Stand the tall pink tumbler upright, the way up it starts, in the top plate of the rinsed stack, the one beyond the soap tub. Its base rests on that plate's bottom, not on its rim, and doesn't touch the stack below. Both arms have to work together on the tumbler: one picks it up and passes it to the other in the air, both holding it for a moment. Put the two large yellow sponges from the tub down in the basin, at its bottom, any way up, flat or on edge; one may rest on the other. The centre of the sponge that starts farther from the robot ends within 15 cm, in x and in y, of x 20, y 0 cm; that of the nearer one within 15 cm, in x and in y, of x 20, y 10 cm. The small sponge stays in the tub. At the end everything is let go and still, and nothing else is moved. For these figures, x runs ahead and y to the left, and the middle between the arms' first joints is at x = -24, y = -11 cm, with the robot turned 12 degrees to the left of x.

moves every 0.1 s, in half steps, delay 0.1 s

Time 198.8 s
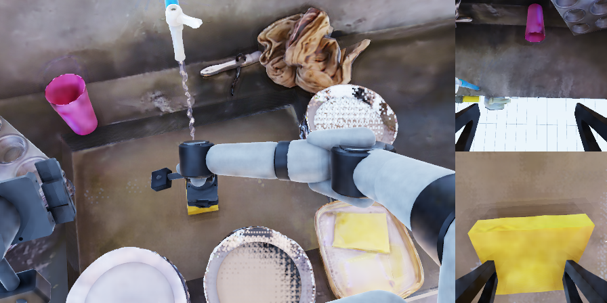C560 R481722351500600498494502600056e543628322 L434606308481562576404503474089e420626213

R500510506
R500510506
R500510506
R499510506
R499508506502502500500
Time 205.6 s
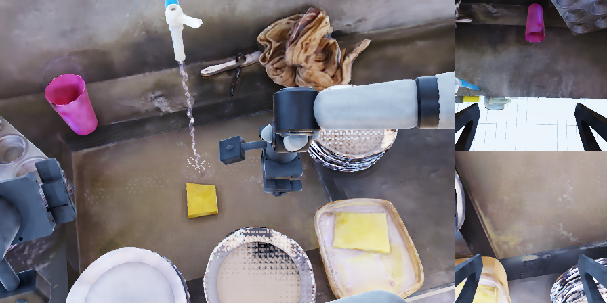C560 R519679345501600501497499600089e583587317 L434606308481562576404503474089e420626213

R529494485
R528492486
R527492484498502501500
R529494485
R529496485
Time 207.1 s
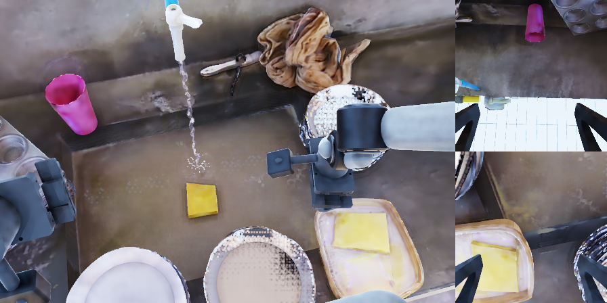C560 R540676336500600500500500600089e597577302 L434606308481562576404503474089e420626213

R525500482498502500500
R526500480
R526500480498502501500
R526500480
R525500482498504500500
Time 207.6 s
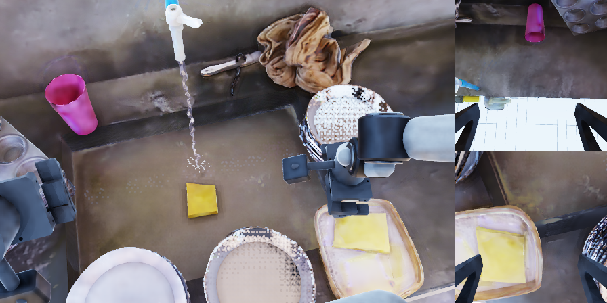C560 R546676333500600501502499600089e601575296 L434606308481562576404503474089e420626213

R526502480
R526502480
R524502479498502501500e505482470
R521500483e503482472
R521496489
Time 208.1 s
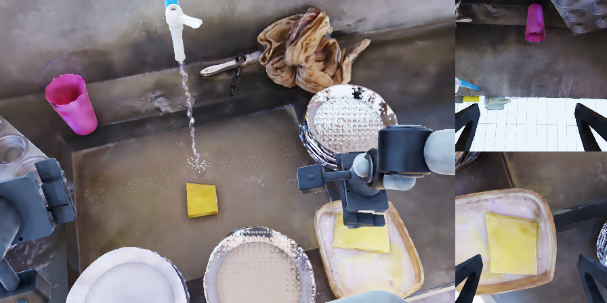C560 R552676327500600499503501600089e603572290 L434606308481562576404503474089e420626213

R520498493502504500500
R520502486
R516502487
R513500489
R507500489
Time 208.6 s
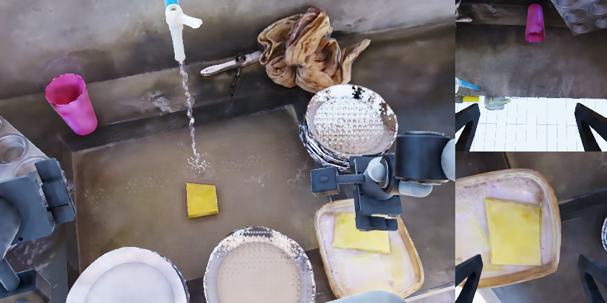C560 R557676327501600501505499600089e605570285 L434606308481562576404503474089e420626213

R507500487
R507500487498502501500
R507500487e496490491
R507502487e494488492
R509498498
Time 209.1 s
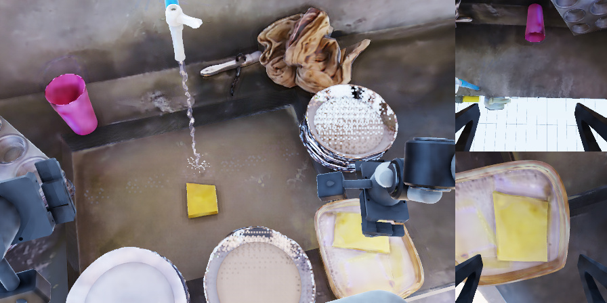C560 R559676324500600500506500600089e605569281 L434606308481562576404503474089e420626213

R508496502
R510502492
R511504490
R511502490
R509500490
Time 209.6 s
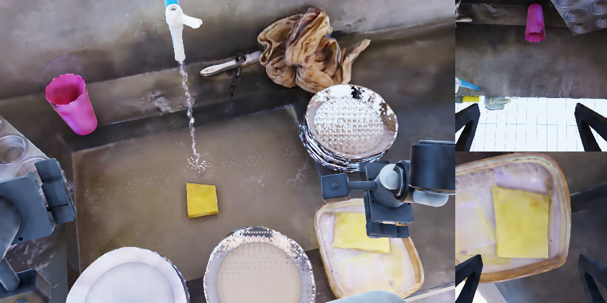C560 R561676324500600501506499600089e605568279 L434606308481562576404503474089e420626213

R509500490498502500500
R508500492
R506502493
R504502493
R501502494
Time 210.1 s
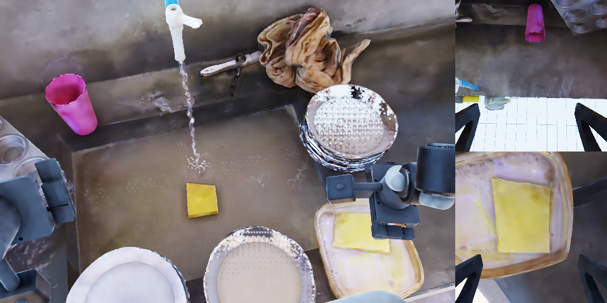C560 R563676323501600502507498600089e606568277 L434606308481562576404503474089e420626213

R500502494
R500502494
R500502494
R500502494
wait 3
R499512498
R497522497
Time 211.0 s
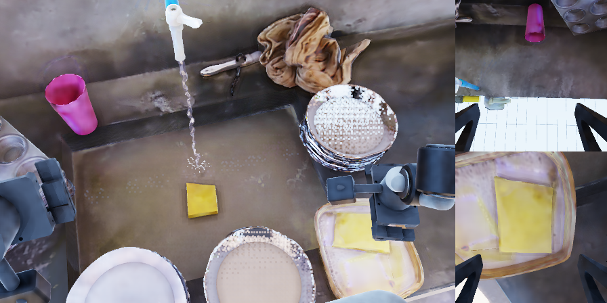C560 R563677322501600501507499600089e606568278 L434606308481562576404503474089e420626213

R495530495498502500500
R497528497
R496528499
R495528503
R495530503
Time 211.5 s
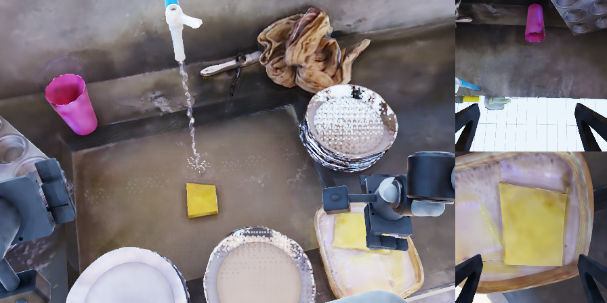C560 R562683320501600499508501600089e605571283 L434606308481562576404503474089e420626213

R498530501
R495522505
R497522505500502502500
R496526507
R499530506
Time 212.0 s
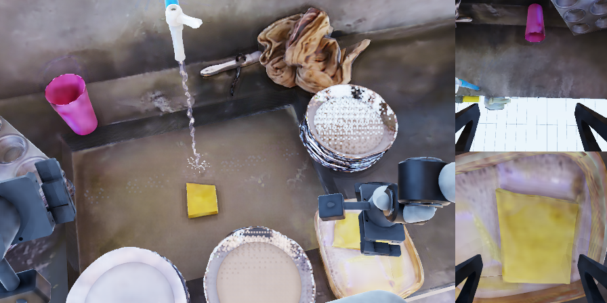C560 R562690319500600498508502600089e604574289 L434606308481562576404503474089e420626213

R497522503
R496520507
R498524510
R496522507
R497512503502500500495
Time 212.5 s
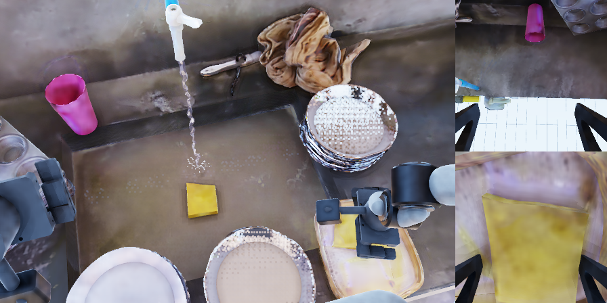C560 R562696319500600498508502600089e603578293 L434606308481562576404503474089e420626213

R496502507504500501495
R498500510504500499490
R498500508502500500490
R499500506502500500490
R500498508502500500490
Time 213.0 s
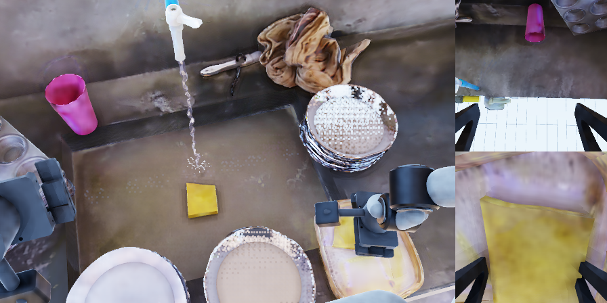C560 R562697319500600498508502600074e603579294 L434606308481562576404503474089e420626213

R499488506500500500490
R496476507500500500490
R497478505500500500490
R495476503502500500490
R498472500500500500490
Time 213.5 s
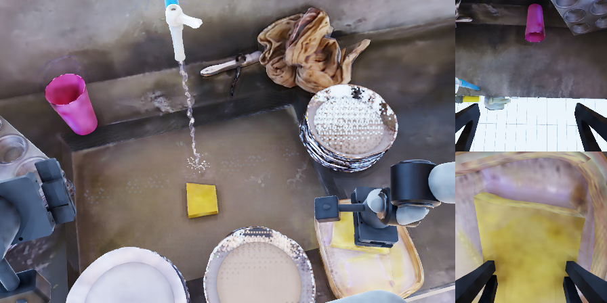C560 R561694321499600499508501600055e603577292 L434606308481562576404503474089e420626213

R496468501500500500490
R498468501500500498495
R498478500500500500495
R498476500500500500495
R498472500498500500505
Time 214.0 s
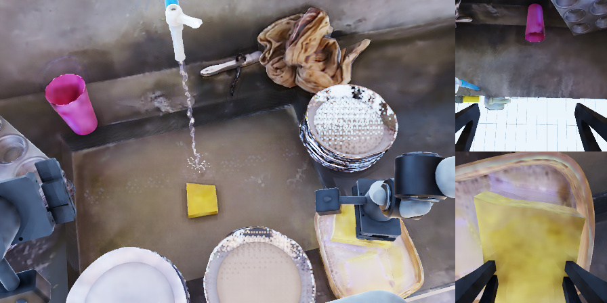C560 R560688322499600500508500600054e604574289 L434606308481562576404503474089e420626213

R496468501
R498470501
R500480500
R500492500
hold
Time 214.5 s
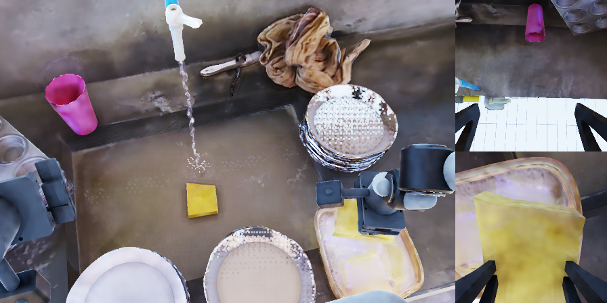C560 R560682322499600499508501600054e604571285 L434606308481562576404503474089e420626213

hold
R501500496
R501500496
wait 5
R492498508
R483496516
R478494521
R476496521
R483500520
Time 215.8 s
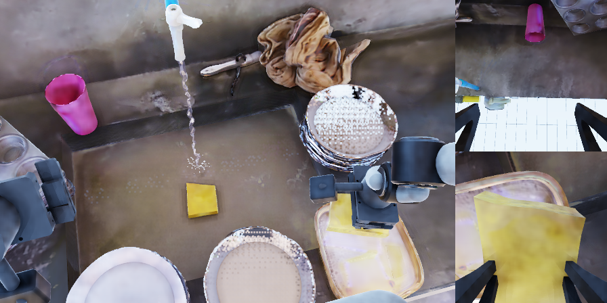C560 R556680325499600499507501600054e603571288 L434606308481562576404503474089e420626213

R483500518
R483498518
R482498522
R479498526
R478498521
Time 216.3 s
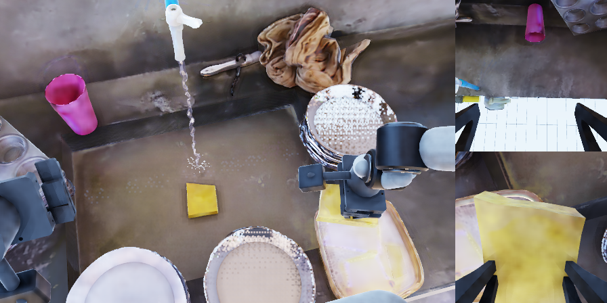C560 R552679329500600499508501600054e601572293 L434606308481562576404503474089e420626213

R478498521
R480498524
R480498524
R483498518
R481500518
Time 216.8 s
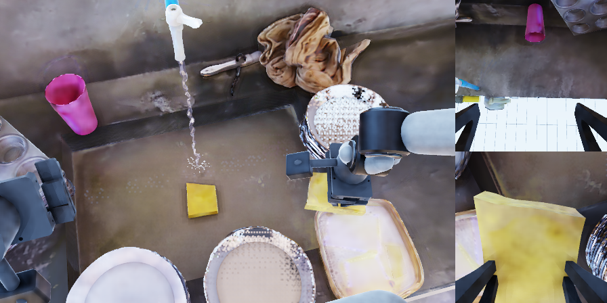C560 R547678335500600500507500600054e597573298 L434606308481562576404503474089e420626213

R479502517
R475502518
R475502518
R475502518
R475502518
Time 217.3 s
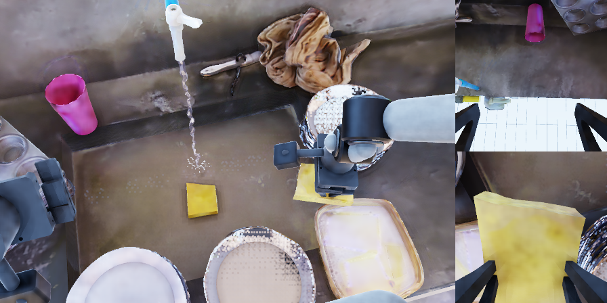C560 R542678339500600500508500600054e594575303 L434606308481562576404503474089e420626213

R475504518
R484502513
R484506508
R481508512
R473510518
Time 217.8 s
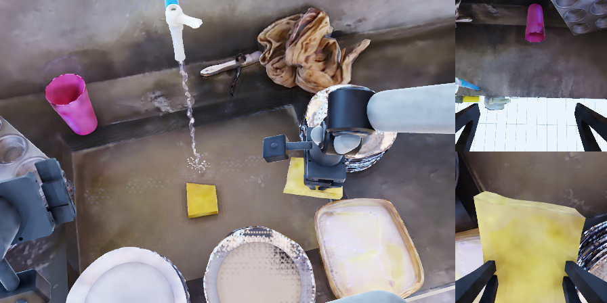C560 R537678343500600499508501600054e591577308 L434606308481562576404503474089e420626213

R473510516
R473510516
R471510515
R476508515
R478512513
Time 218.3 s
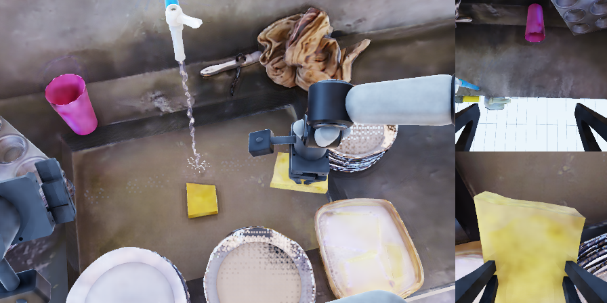C560 R531680347500600499507501600054e586580313 L434606308481562576404503474089e420626213

R478516513
R474518512
R470518511
R472516512
R474516512
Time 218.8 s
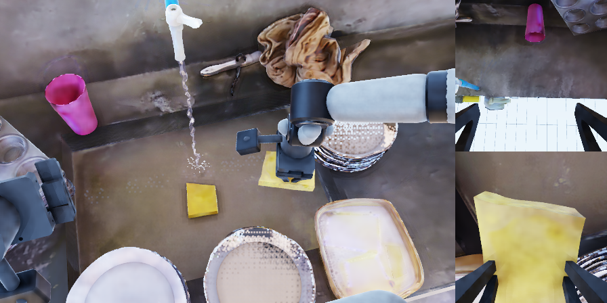C560 R526683349500600499507501600054e582584317 L434606308481562576404503474089e420626213

R477514511
R477516511
R475518510
R475520510
R475520510
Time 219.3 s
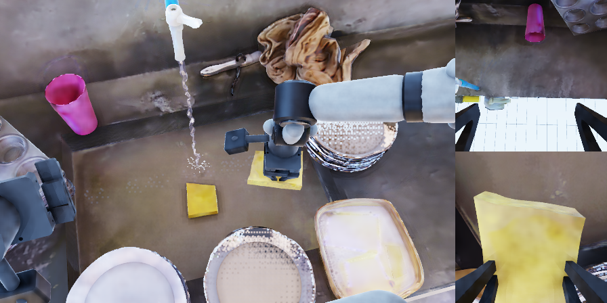C560 R520687351500600499508501600054e577589320 L434606308481562576404503474089e420626213

R475520510
R475520510
R477518511
R479520511
R479522511504500501500
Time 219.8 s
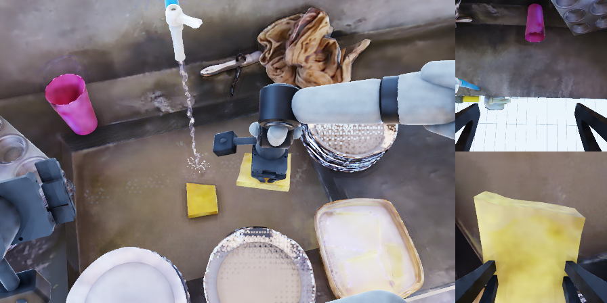C560 R515691353500600498508502600054e572593323 L434606308481562576404503474089e420626213

R479526509
R479526509
R479524511
R479524511
R482520508
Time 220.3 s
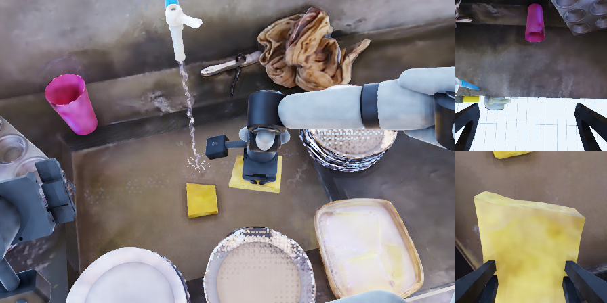C560 R511697355500600499508501600054e568599325 L434606308481562576404503474089e420626213

R486524507
R488528507
R488530507
R486530505
R486530505
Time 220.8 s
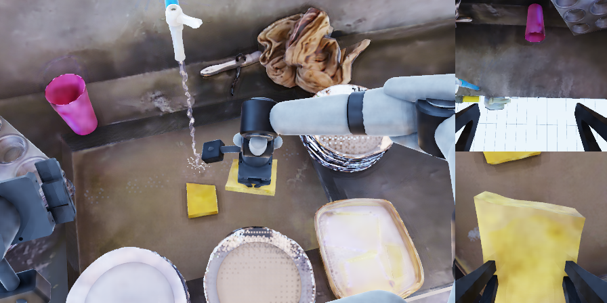C560 R509703355501600499508501600054e565603325 L434606308481562576404503474089e420626213

R486530505
R486530507
R488530505
R491532502
R495532503
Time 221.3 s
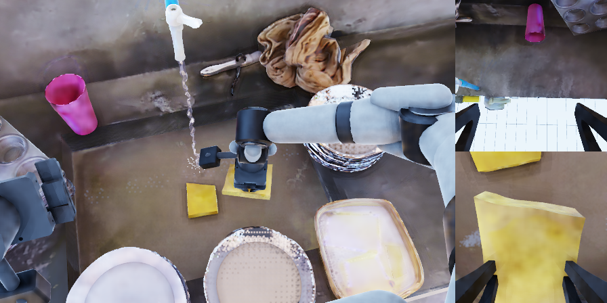C560 R508711356501600499508501600054e562608326 L434606308481562576404503474089e420626213

R495530503
R495526503
R495524503e499526498
R497522503e499524498
R497522497
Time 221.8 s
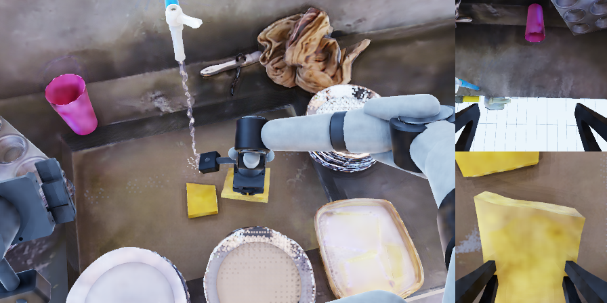C560 R507717357500600500507500600054e561613325 L434606308481562576404503474089e420626213

R499520496
R499518498
R496516499
R496516499
R497514497
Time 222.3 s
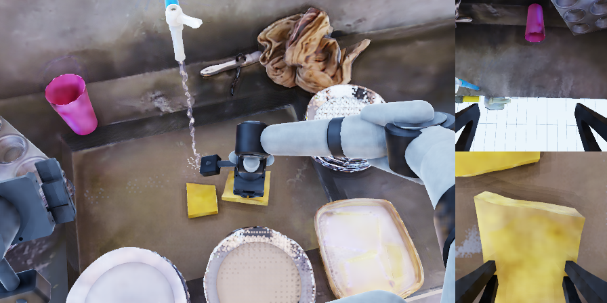C560 R507720357501600500508500600054e560616325 L434606308481562576404503474089e420626213

R497514497
R496514499
R498514500
R496514499
R496514499
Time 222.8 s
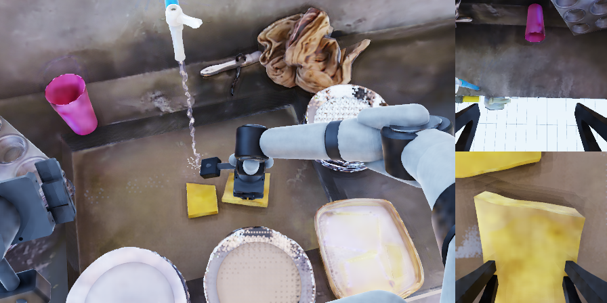C560 R507723357501600500508500600054e559618325 L434606308481562576404503474089e420626213

R497514497
R497514497
R496514499
R496512499
R496508499500500502536
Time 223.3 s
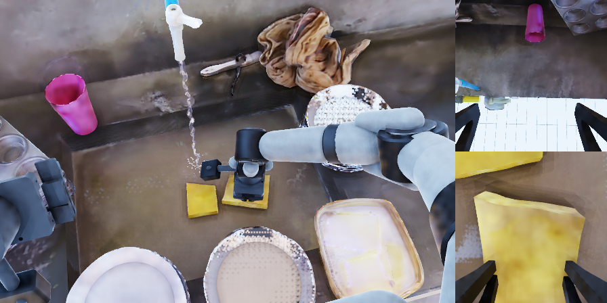C560 R507725357501600500508500600054e558619324 L434606308481562576404503474089e420626213

R496504499500500502536
R498504500500500500524
R498504500500500500505
hold
hold
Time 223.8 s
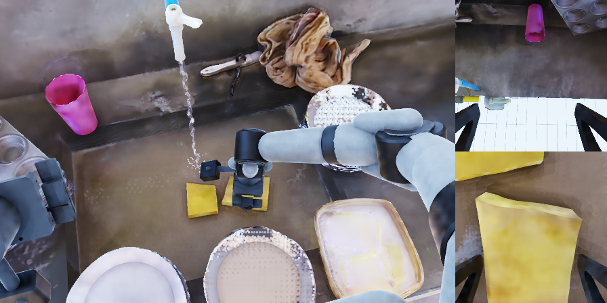C560 R507726357501600500508500600089e558620324 L434606308481562576404503474089e420626213

hold
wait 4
R500488500 L499504504501502494500
R500476500 L496508507502502490500
R500476500 L494508507502502492500
R503474503 L493510511503502486500
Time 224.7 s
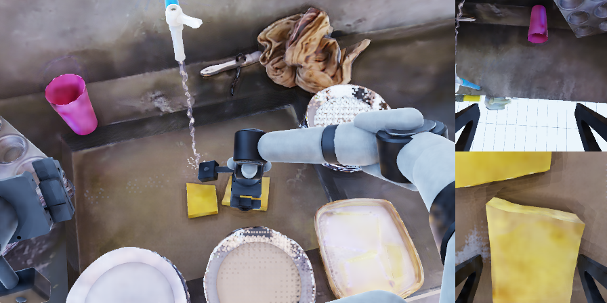C560 R506725356499600500507500600089e558619324 L433607309484562577404507474089e420627213

R506476501 L491516518505504481500
R502472500 L489518520505504479500e507530506
R502470500 L492514516507504481500e507526506
R504468501 L492512515506502483500
R504466501 L495514513504502483500
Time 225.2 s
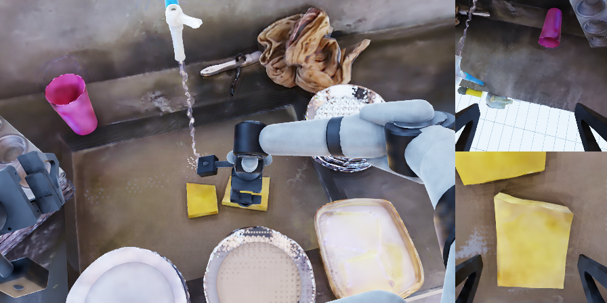C560 R506719356499600500507501600089e560615325 L431611313497560580405524478089e421632213

R504468501 L495514513504502484500
R504468501500500502500 L494512515504502483500
R504468501 L494514517502500482500
R504466501 L492512516503500480500
R502470499 L492510515504500483500
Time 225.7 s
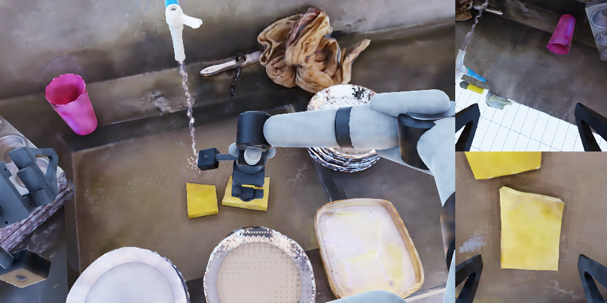C560 R506712356499600500507500600089e563610325 L430616316507558581410538481089e423636214

R502470500499500504500 L492512516504498483500
R504470501499500506500 L491514518505498479500
R508468502500500508500 L491516520504498476500
R501476502500500506500 L493510513504498484500
R502478500499500506500 L490508514505498487500
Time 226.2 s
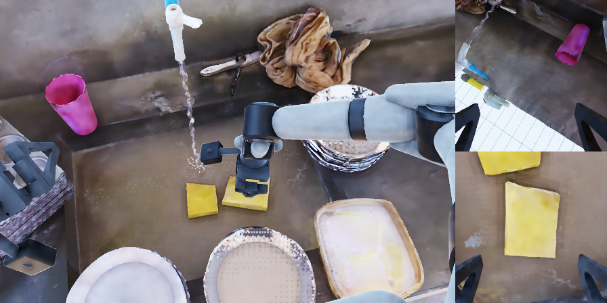C560 R508705356496600500506501600089e567606325 L429620321517554582417553482089e424639214

R502478500499500506500 L489514518506500485500e503504497
R504474501498500508500 L489518520506500483500e503504497
R502476500498500508500 L489518518504498484500
R502480500498498508500 L491520518503498488500
R500482500500498508500 L491518520506498491500
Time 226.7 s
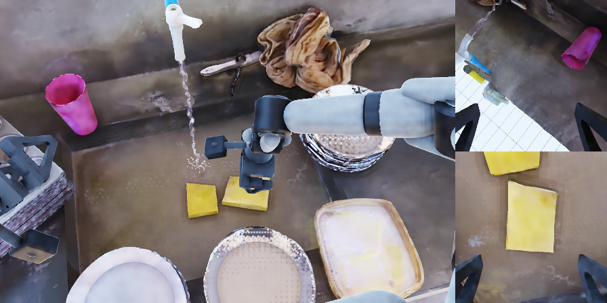C560 R508701356490600498505502600089e571602324 L427623325523548585424563485089e424641214

R504484501500498508500 L491518520508500494500
R506486501500500508500 L493516521508500494500
R506490500 L494510517508500494500
R502488499499498506500 L494512517505498495500
R498486500500498508500 L493514519505498495500
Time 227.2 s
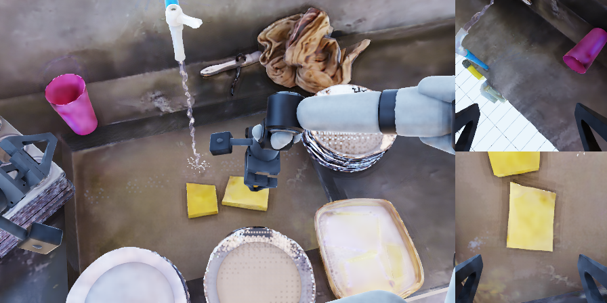C560 R509699356484599498504503600089e575600323 L425629330525542587428569487089e425644215

R504486501500498508500 L495518521507498496500
R506488501500498508500 L495516521507498496500
R504488501499498506500 L497514520505498495500e498498501
R504488499499498506500 L499514520505498495500e496496499
R502486499500498508500e521498491 L501520521505498497500
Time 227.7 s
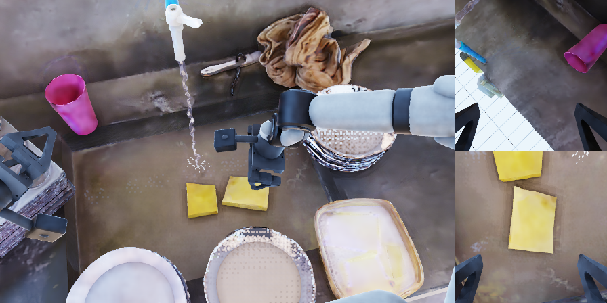C560 R510697356478597496502504600089e578599321 L423632335525536590432572490089e426645216

R506486501500498508500 L501526521503498497500
R503488503500500508500 L501520521503498497500
R505492495498500508500 L499518520505498497500
R503490497498498510500 L499518520505498497500
R504488499498498510500 L499516522505498497500
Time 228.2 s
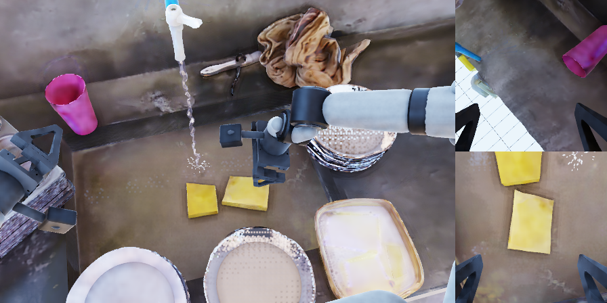C560 R510694357471596496501504600089e583597319 L422639340524533591434575490089e425646217

R504488499500498508500 L499514522505496497500
R502488499500498508500 L499516522503496497500
R502490499498498508500 L498514518503496497500
R504488499498498508500 L498514518502496499500
R504486499500498508500 L499516520504494499500
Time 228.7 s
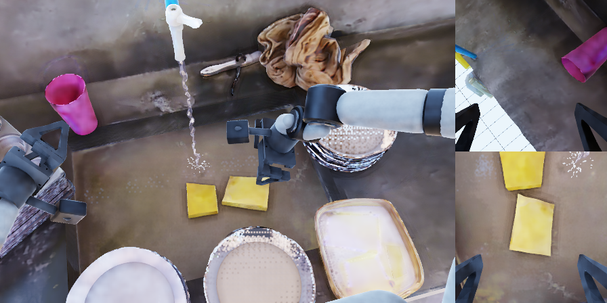C560 R511692357464593494499505600089e586596317 L422643345522530593437577490089e425647219

R504486499500498508500 L500516523504494499500
R504488499500498510500 L499516522502494499500
R502490500499500506500 L498508516
R504490499499500506500 L499510514502496499500
R502486499500498510500 L499514518504494499500
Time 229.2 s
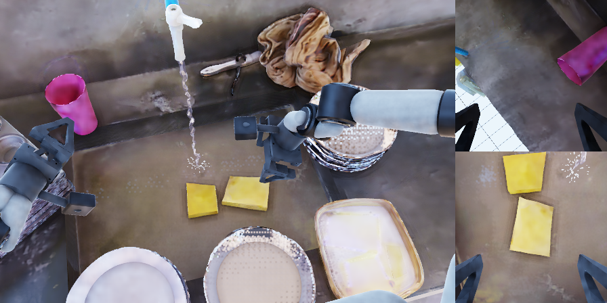C560 R512690357458591494497505600089e589595315 L422648350518528594439578488089e425648220

R506486500499498512500 L501518521502494499500
R506490500498498510500 L499512518
R504486499498498510500 L497510520502494500500
R506484500499498512500 L497516522502490499500
R508484500499498512500 L497520522502490499500
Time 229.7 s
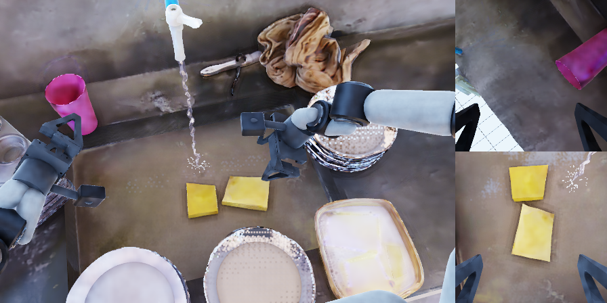C560 R513687357450586492494506600089e592594313 L423652354514526595440579487089e424648223

R504490499498498508500 L497512514502494500500
R502488499498498508500 L494510515500492500500
R504484501499498512500 L493514519500490500500
R510484502499500512500 L496518517500490500500
R510484500497498512500 L493518519499488504500
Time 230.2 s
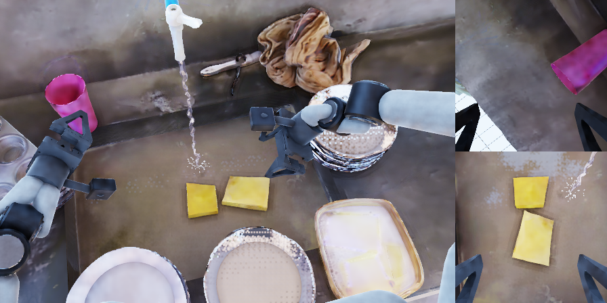C560 R514684357442581490491506599089e595594311 L424656358508525596441579484089e424650225

R508482500496498516500 L497520522497488505500
R506484501499500514500 L498516518497490503500
R512488501499500512500 L496514517494488507500
R510484500497498514500 L497518520489486512500
R509484504497500512500 L502514517491490510500
